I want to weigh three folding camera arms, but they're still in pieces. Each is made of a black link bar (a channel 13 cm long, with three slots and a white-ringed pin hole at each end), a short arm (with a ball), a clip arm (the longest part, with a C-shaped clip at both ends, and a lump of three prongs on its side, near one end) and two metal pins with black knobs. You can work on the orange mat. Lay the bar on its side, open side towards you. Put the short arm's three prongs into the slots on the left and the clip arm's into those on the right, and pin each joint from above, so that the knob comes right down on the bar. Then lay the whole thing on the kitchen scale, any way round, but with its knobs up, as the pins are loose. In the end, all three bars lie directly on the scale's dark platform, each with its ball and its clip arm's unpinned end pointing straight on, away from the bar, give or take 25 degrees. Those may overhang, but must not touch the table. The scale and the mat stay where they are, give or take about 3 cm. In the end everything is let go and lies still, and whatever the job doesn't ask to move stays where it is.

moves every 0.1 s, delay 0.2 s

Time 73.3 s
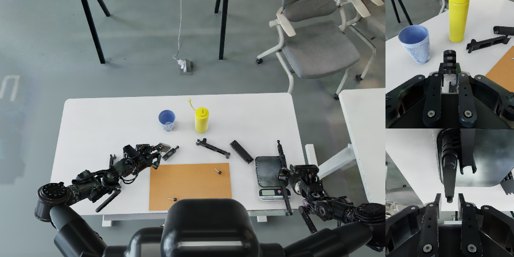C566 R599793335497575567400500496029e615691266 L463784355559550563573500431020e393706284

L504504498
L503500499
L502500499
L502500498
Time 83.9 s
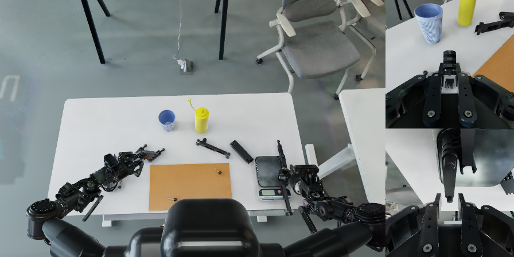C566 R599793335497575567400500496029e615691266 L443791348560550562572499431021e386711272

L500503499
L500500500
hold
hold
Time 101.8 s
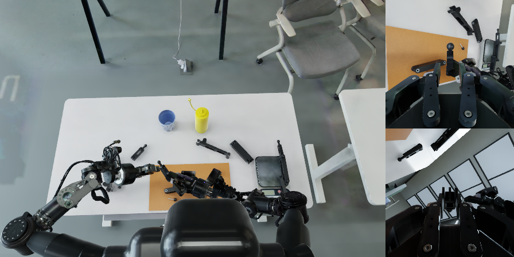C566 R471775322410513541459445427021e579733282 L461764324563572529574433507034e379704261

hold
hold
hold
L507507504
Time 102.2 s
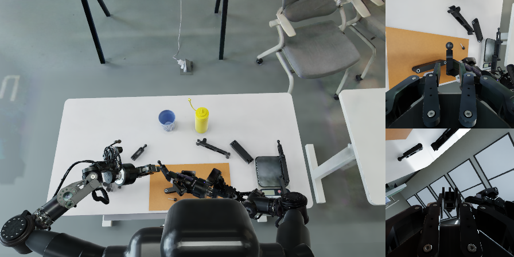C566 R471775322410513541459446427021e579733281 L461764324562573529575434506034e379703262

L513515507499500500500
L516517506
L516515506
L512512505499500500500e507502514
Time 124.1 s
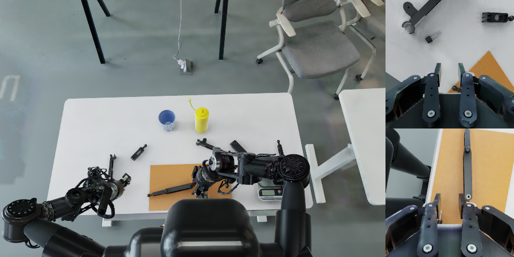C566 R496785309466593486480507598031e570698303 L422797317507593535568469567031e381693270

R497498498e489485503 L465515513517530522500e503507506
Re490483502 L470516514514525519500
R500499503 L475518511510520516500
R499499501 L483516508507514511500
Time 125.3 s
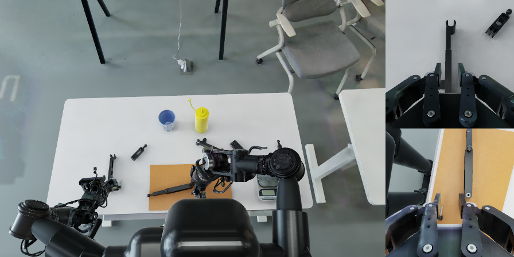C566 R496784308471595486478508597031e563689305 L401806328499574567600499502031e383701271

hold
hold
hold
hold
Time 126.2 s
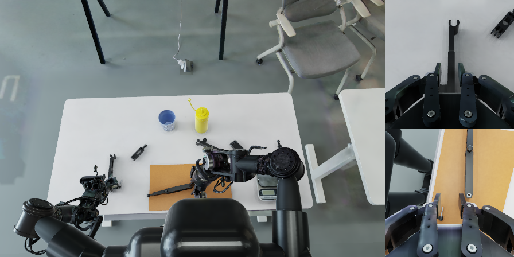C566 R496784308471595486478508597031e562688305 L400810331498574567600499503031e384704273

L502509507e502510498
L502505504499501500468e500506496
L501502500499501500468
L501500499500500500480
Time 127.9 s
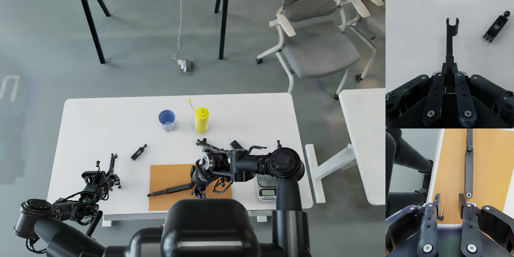C566 R496784308471595486478508597031e562688305 L404806333505576565600497496012e383701271

L541473476499523495490
L546484478499525495490
L552493479499527495490
L552498481499527496490
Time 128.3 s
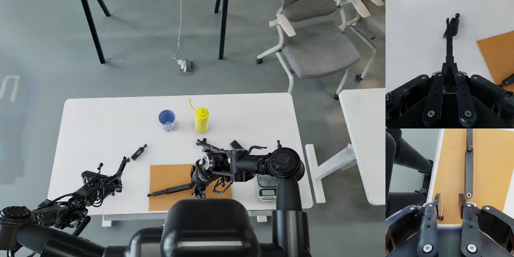C566 R496784308471595486478508597031e562688305 L419792324531575558593489465012e379690265

L555502482499527497490
L556503483500528498490
L558504484501528499490
L558505484502527500490
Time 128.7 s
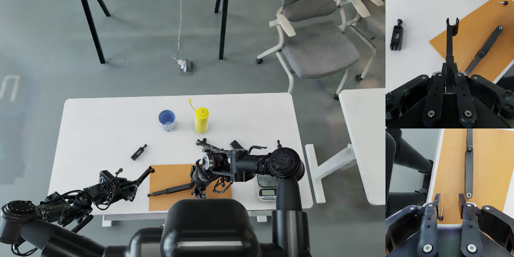C566 R496784308471595486478508597031e562688305 L441792316555574540571484432012e381691270

L560504483502526501490
L560504483503524502490
L554501486503519502490
L547499486502515501490
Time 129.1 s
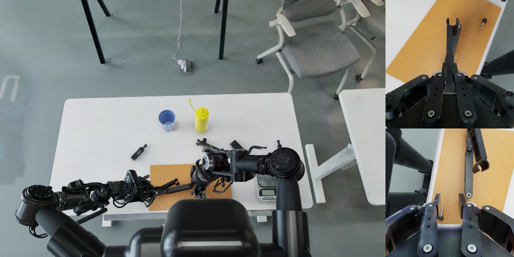C566 R496784308471595486478508597031e562688305 L464794309564574519541487410012e388695281

L534497490502510500490
L524497492501507500490
L512498496501503500490
L505498499
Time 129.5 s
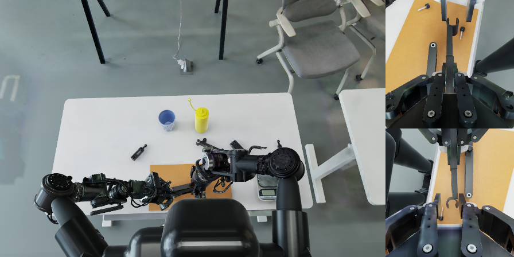C566 R496784308471595486478508597031e562688305 L480794305566575509524491403012e397699289

hold
hold
hold
R497509499
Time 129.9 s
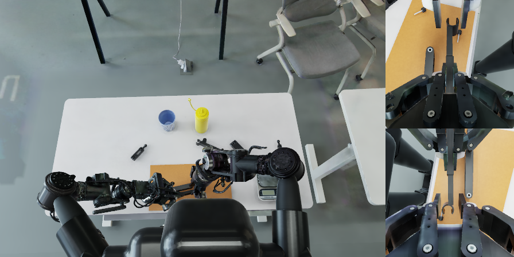C566 R496784308471595486478508597031e562689305 L482794304566575509522491403012e398699291

R494519498499499500500
R493523495
R494521495e483506500
R496516496e485500500
R498510499
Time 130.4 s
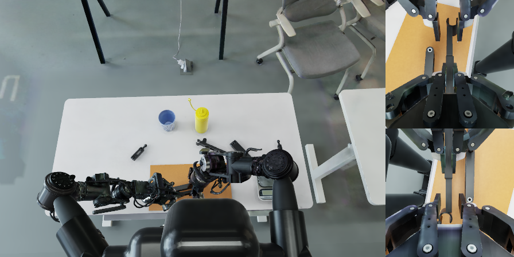C566 R493790307471594485478509597031e559692305 L482794304566575509522491403012e398699291

R498505500501500500468
R500502499500500500468
R501501498499500500481
R501501499499500500489
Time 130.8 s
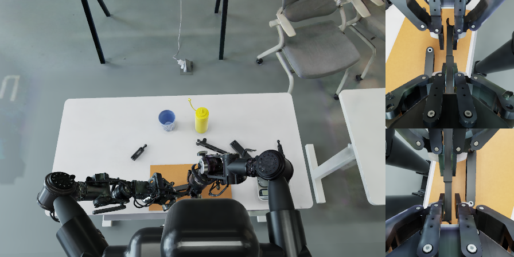C566 R492794307471595486478508597015e555693305 L482794304566575509523492403012e398699290

R501501499500500500489
R500501499500500500489
hold
hold
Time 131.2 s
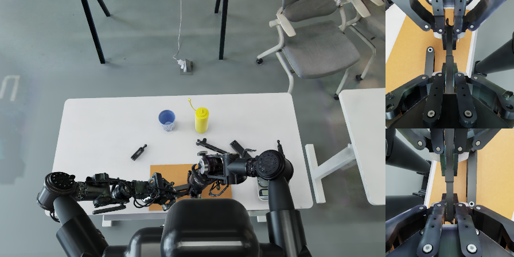C566 R492794307471594485478508597012e555693305 L482794304566575509523492403012e398699290

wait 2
L500500500500500500514
L500500500500500500514
L494493499500500500511
L487486498
L479483508491490500514
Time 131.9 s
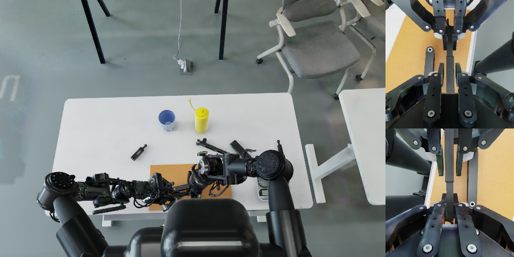C566 R492794307471594485478508597012e555693305 L482793304566575508522491403023e397698290

L475483516482480498514
L478489526475469496509
L481498530468461496500
L485502528466460495500
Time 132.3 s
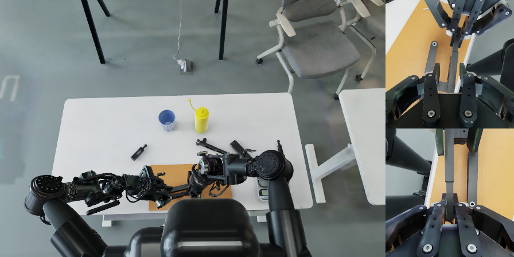C566 R492794307471594485478508597012e555693305 L475786307567574507541471413036e393693286

L486503526465459494500
L487505523465459495500
L487507522465460495500
L488511516464460494500
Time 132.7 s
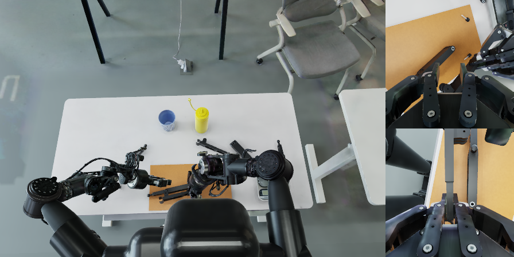C566 R492794307471594485478508597012e555693305 L470786318568572510572435475037e392694285

L487515512464460494500
L493518496464461495500
L498518484464460495500
L502517474464461494500
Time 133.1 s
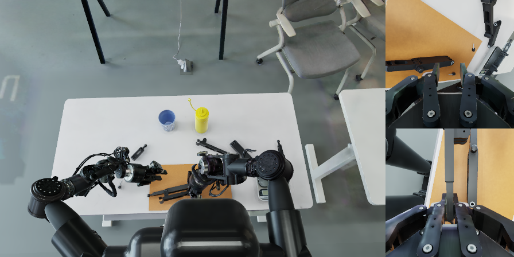C566 R492794307471594485478508597012e555693305 L465790325568572513556437554037e392698285

L502517473465461494500
L503517476470466495500
L503517478473472495500
L503515487481480496500
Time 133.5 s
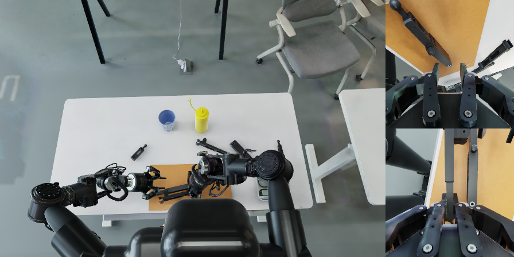C566 R492794307471594485478508597012e555693305 L466796317566573516505475597037e391702283

L505513492487487497500
R499499501 L503508495494494499500
L502503495
R498499501 L502501495
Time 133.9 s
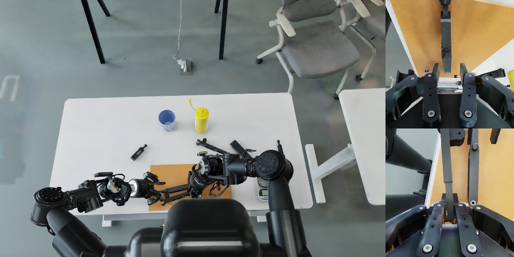C566 R493794307472595485478509597012e555693305 L466802314565574516477499597037e391706281

R498499501 L502501496
R498499501 L502501496
R498499501 L502501496
R499499501 L502501496
R499499501 L502501495
R508503504 L494497495
R517506507501499500490 L486494495
R539512511502499499490 L471488495
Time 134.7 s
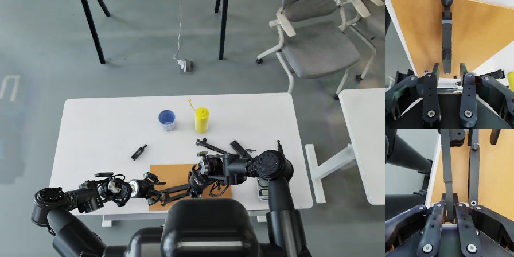C566 R493794306471594485477509597012e556693305 L466802314565574517477499597037e390706280

R553514510502498500490 L458483498
R564518511503498499490 L447479500
R567520513503497499490 L443478499
R552530511502498499490 L448480501
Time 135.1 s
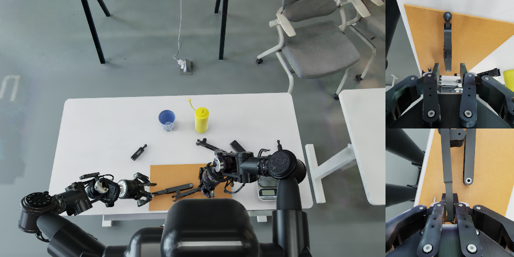C566 R507798313469595489474503597012e565693305 L455796312566574514478500598037e385700275

R536538511501499499490 L455483501
R515533503 L469487501
R503526499e486518500 L477491501
R498514496e488509501 L489495501
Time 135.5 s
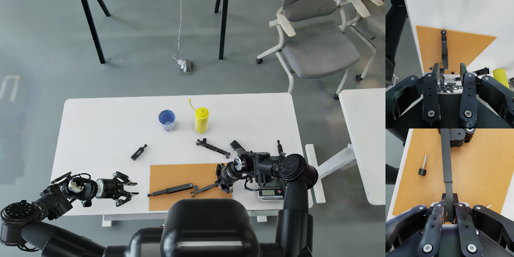C566 R524809319469595492471498596012e573697303 L436789311566574515478500598037e380692267

R502507496 L495499501e501496503
R503503495 Le502497504
R504503495
R504503495 L500499502
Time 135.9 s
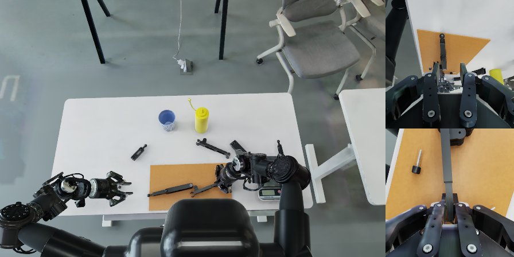C566 R523813320469595492471498596012e569701303 L432787311565574515477500597037e379690266

R504503495
R503502496
R502501497
hold
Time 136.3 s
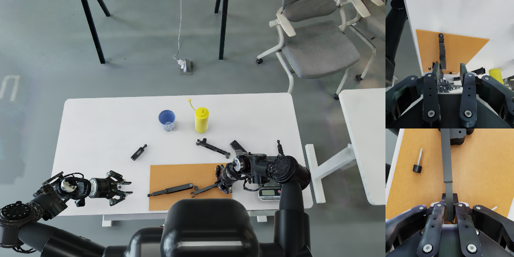C566 R524813319469595492471499596012e569701303 L432787312565574515477500597037e379690267

hold
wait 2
R500500500500501500490 L508503500
R500500500499502500490 L516506500
R499500500499503501490 L533507499
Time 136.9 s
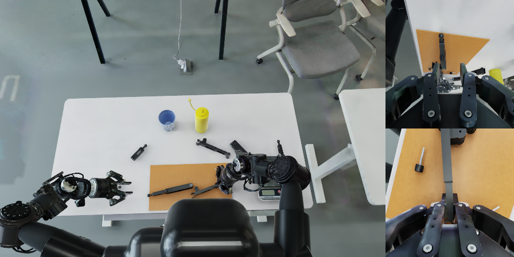C566 R524814319470595491471500596012e570701303 L432787312565574516477500597037e380690267

R499500501499504501490 L545507498
R499499501499504501490 L555512499
R499499500499503501490 L558517500
L550522499
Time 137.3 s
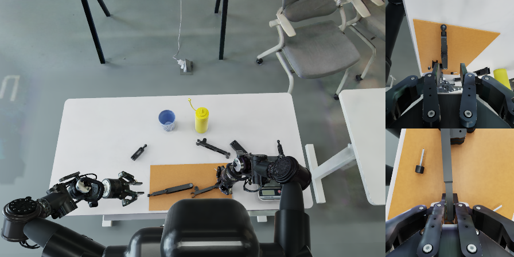C566 R524814318469595491475501597012e570702303 L446791312564575516476500597037e382693271

L541525499
Re495497502 L526521500
Re495496502 L519515499
R499499502 L508508500
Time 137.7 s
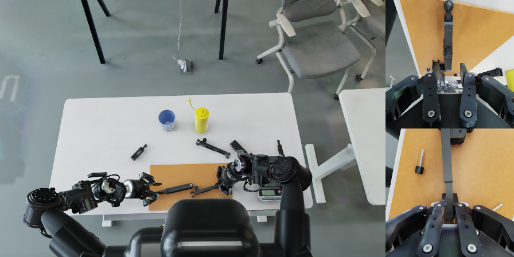C566 R524814318468594490477502597012e570702303 L464799313565574516477500597037e389703280

L503503500
hold
hold
hold
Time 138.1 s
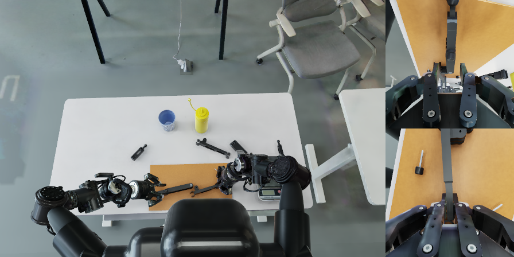C566 R524814318468594490477502597012e570701303 L467802313565574515478500597037e391706281

hold
hold
L507508502
L513516504
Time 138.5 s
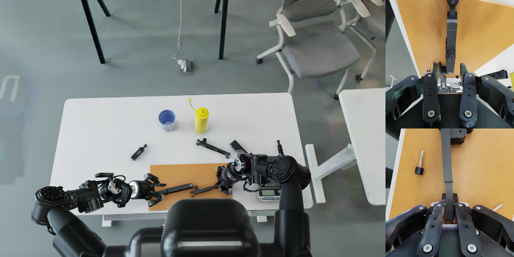C566 R524814318468594490477502597012e569701303 L467802313565574515478500597037e392707282

L516517502
L516515502
L513511501
L510508501
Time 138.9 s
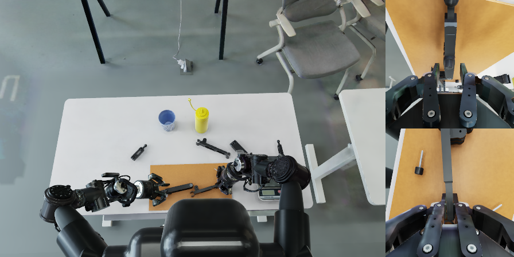C566 R524814318468594491477502597012e569701303 L471808314565575515477500597037e395711284

L505504500500500499471
L502501500500500499471
L500500500500500500481
L500500500500500500489
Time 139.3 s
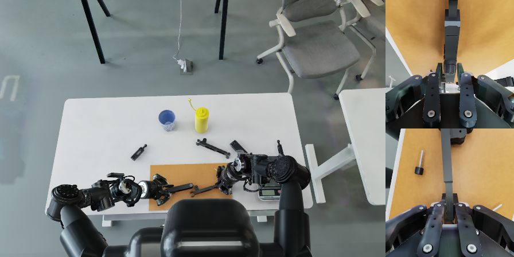C566 R524814318468594491477502597012e569701303 L474811314565574515477500597024e398714285

L500500500500500500489
L500500500500500500489
hold
L500501500
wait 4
R499500501
R498500502
R496500501
R495500501
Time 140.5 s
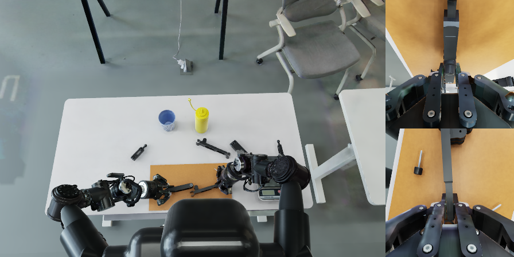C566 R524814319468594491477502597012e569701303 L474811315566574515477500597020e398714285

R494500501
R494500502
R493500502
R493500502
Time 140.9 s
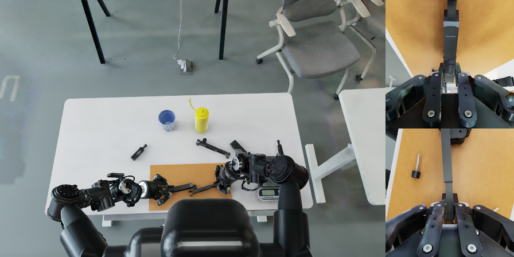C566 R522814319468594491476502597012e568702303 L474811315566574515477500597020e398714285

R495500501
R496500501
R495500501
R496500501
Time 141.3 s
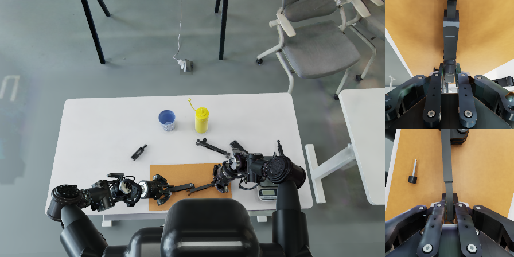C566 R520814320468594491476502597012e566702303 L474811315566574515477500597020e398715285

R497501501
R499501500
hold
hold
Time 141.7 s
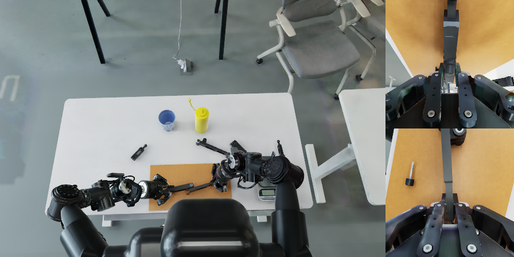C566 R519814321468594491476501597012e565703303 L474811315566574515477500597020e398715285

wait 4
R500500499
R499500498
hold
hold
hold
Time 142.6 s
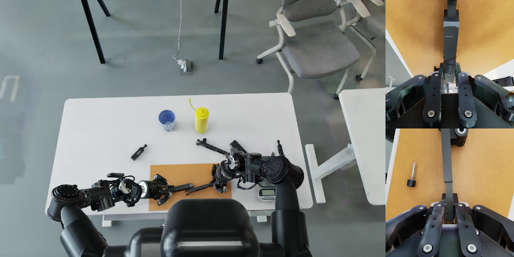C566 R518814320468594491477502597012e565703303 L474811315566574515477500597020e398715285

hold
R500499501
R501499502
R501500502
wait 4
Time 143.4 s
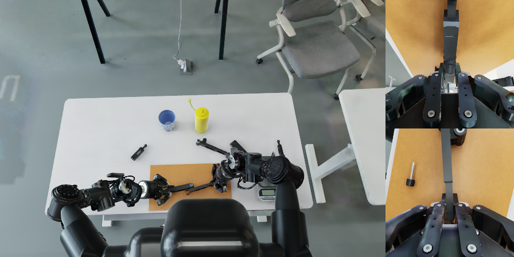C566 R519814321468594491477502597012e565703303 L474811315566574515477500597020e398715285

R500500500500500500514
R500500500500500500514
R500500500500500500511
hold
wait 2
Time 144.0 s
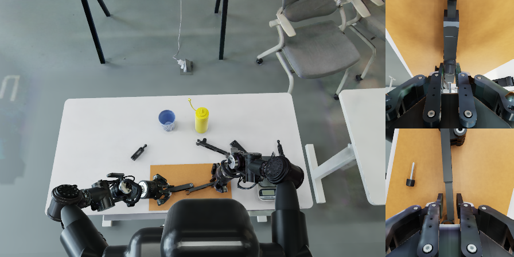C566 R519814321468594491477502597024e565702303 L474811315566574515477500597020e398715285

hold
R502493501
R504486501
R509474499500501503506
R512466494500502505506
R513475480499507513500
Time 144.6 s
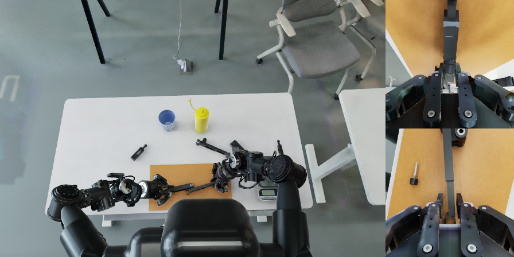C566 R520810320467594490477502597025e568700303 L474811315566574515477500597020e398715285

R511486466498511520500
R510503463497512517500
R505511470498511514500
R500513478499508510500
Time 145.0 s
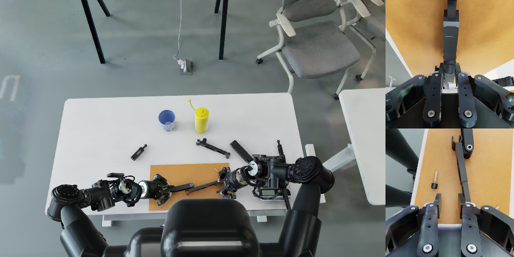C566 R523802311448585494486499599029e583695299 L474811315566574515477500597020e398715285

R500513484498506506500
R499506492499503503500
R501502498
hold
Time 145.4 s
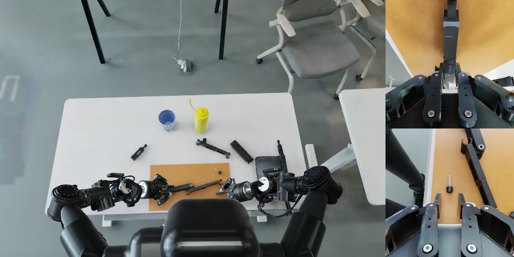C566 R523806303437577498497500600029e590701294 L474811315566574515477500597020e398715285

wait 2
R493508500
R487517500
R485519499
R486518499
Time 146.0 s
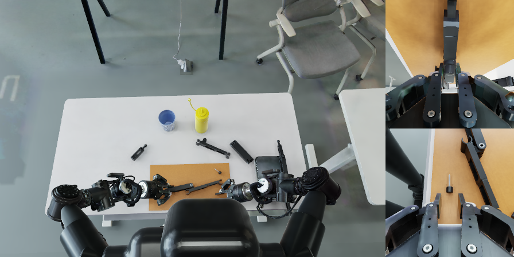C566 R522808303436577499497499600029e589703294 L474811315566574515477500597020e398715285

R489513499
R492510498
R496505499500499500470
R499502500500499500470
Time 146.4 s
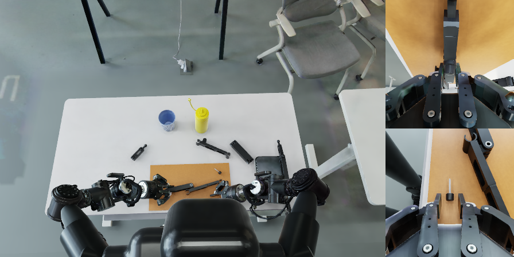C566 R517814303436577499497499600029e585709295 L474811315566574515477500597020e398715285

R500500501500500500483
R499500500500500500488
R499500500500500500488
R500500500500500500488
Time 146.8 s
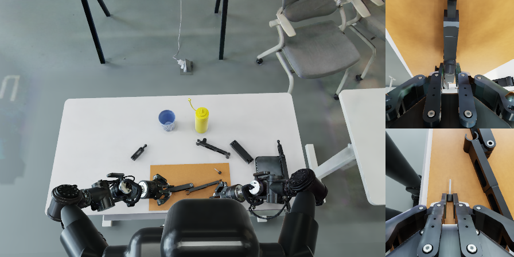C566 R516815303436577498497499600012e584710295 L474811315566574515477500597020e398715285

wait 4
R500491500 L500500499
R500481500 L500499499
R510471505510490497490 L500499500
R519467509520480493490 L500499501
R527467512528474491490 L500500501
R531468513533469491490 L500501501
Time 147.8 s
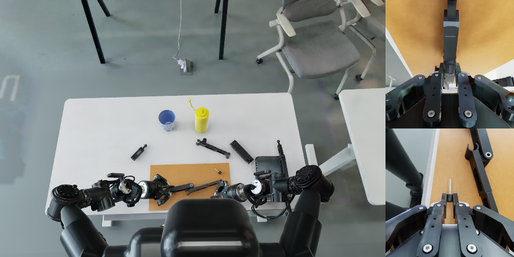C566 R519807303439579499486490599012e587702296 L474811314566574515477500597020e398715285

R528469514534467490490
R522469516534468489490
R499474517535467489490
R479480517535466489490
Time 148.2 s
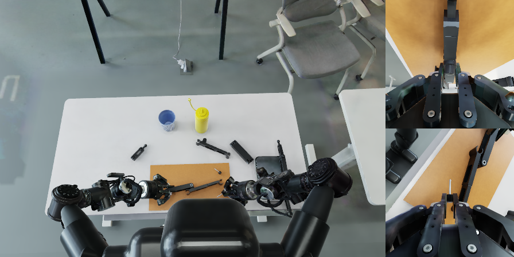C566 R529797307448585510447458573012e590686296 L475811315566574515477500597020e398715285

R465489511534465490490
R463497507534465489490e455510519
R461503502534465489490
R460506501533465489490
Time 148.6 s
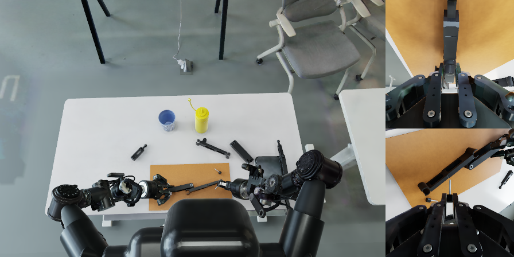C566 R522788316451581533415448502012e579681301 L475811315566574515477500597020e398715285

R459509500532466489490
R457510506535466489490e485541501
R456513507534468490490e471538501
R456515505530472492490e463533499
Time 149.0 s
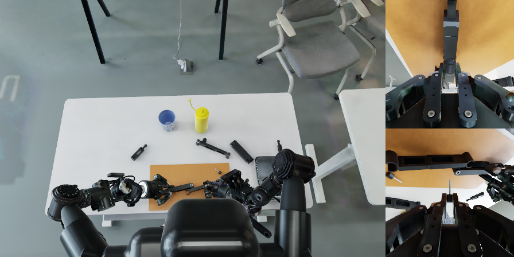C566 R508790317445572542422472444012e566690305 L475811315566574515477500597020e398715285

R473518501516484496490
R491519499506494498490
R499512499502498499490
R499504498e507506499
